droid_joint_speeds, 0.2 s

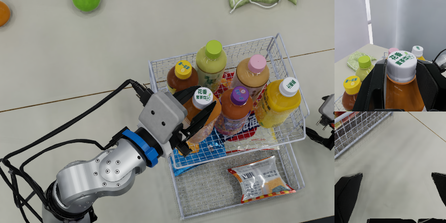R joints -27 -54 -6 43 7 0 63, 316 -343 62, 66 34 -67, 60 -77 21, 82. L joints -86 38 -5 -13 -101 70 24, 293 -41 385, 49 -86 -11, -87 -49 0, 29. Camera 90 60 942, 33 -7 -94, -22 -98 0

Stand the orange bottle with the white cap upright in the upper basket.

[0.00, 0.00, 0.00, 0.00, 0.00, 0.00, 0.00, 0.00, 0.58, -0.17, -0.11, -0.50, 0.38, -0.22, 0.13, 1.00]
